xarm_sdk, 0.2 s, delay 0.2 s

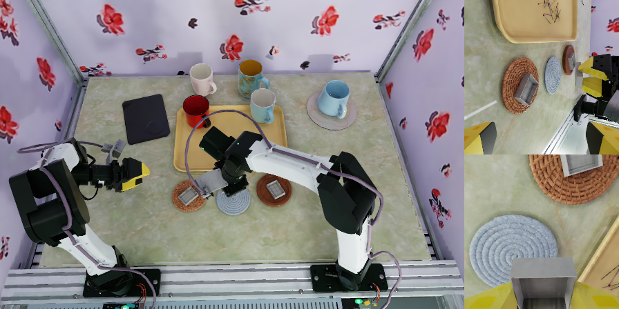R 252 21 89, 12 17 -98, 87 45 18, 36. L 267 261 115, 18 -86 -48, -6 -49 87, 67. Camera -158 16 955, 51 -1 -86, -2 -100 0
right.set_servo_cartesian([252.3, 20.9, 88.5, 169.3, -5.8, 118.3])
right.set_gripper_position(331)
left.set_servo_cartesian([267.5, 260.9, 115.0, 118.7, -8.2, 7.6])
left.set_gripper_position(613)

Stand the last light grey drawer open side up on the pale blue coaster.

right.set_servo_cartesian([242.5, 3.0, 68.3, 175.7, 8.0, 121.2])
right.set_gripper_position(300)
left.set_servo_cartesian([268.6, 261.8, 116.4, 118.4, -8.5, 8.2])
left.set_gripper_position(618)
